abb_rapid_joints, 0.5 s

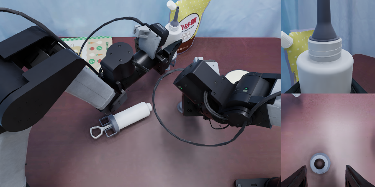R joints 52 80 43 -31 27 46, 239 -127 77, 56 0 -83, 0 -100 1, 46. L joints -43 122 51 76 7 -1, 380 -69 160, 64 -76 10, -77 -64 0, 43. Camera -27 47 584, 49 -5 -87, -5 -100 3
T_ROB_R: MoveAbsJ [52.0,79.6,43.3,-31.1,26.5,46.3], vmax, fine, tool0;
T_ROB_R: g_MoveTo 46.2;
T_ROB_L: MoveAbsJ [-42.6,121.5,51.1,76.5,7.3,-0.9], vmax, fine, tool0;
T_ROB_L: g_MoveTo 43.1;

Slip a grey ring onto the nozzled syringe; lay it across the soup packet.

T_ROB_R: MoveAbsJ [55.1,81.4,42.5,-30.3,27.6,49.4], vmax, fine, tool0;
T_ROB_R: g_MoveTo 47.3;
T_ROB_L: g_MoveTo 31.0;
